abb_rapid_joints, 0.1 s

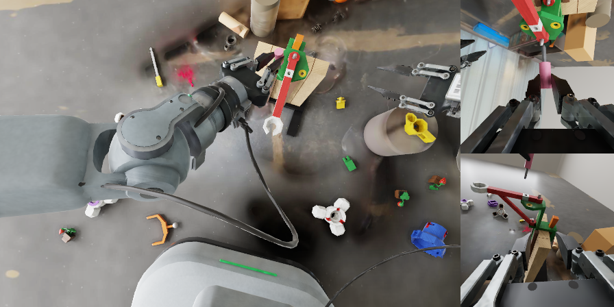R joints 6 28 -60 78 54 26 -53, 527 -146 440, 19 92 -35, 95 -8 30, 36. L joints -33 -30 83 -131 74 1 42, 501 57 499, 75 -43 -50, 40 90 -17, 14. Camera 289 69 967, 5 7 -100, 23 -97 -5
T_ROB_R: MoveAbsJ [5.8,28.3,-60.0,78.2,54.4,25.5,-52.6], vmax, fine, tool0;
T_ROB_R: g_MoveTo 36.2;
T_ROB_L: MoveAbsJ [-32.6,-29.8,83.4,-131.0,73.6,0.7,41.6], vmax, fine, tool0;
T_ROB_L: g_MoveTo 14.5;

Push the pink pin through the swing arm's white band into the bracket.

T_ROB_R: g_MoveTo 36.9;
T_ROB_L: MoveAbsJ [-32.4,-31.1,83.7,-130.1,75.6,-0.3,41.0], vmax, fine, tool0;
T_ROB_L: g_MoveTo 0.0;
